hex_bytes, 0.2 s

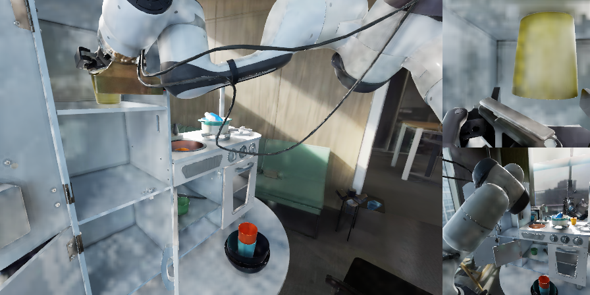R -310 -41 568, -60 29 75, -78 0 -62, 88. Camera 643, 1 27 96, 100 -4 0

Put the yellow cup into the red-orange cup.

7FA7FF84B800800800001
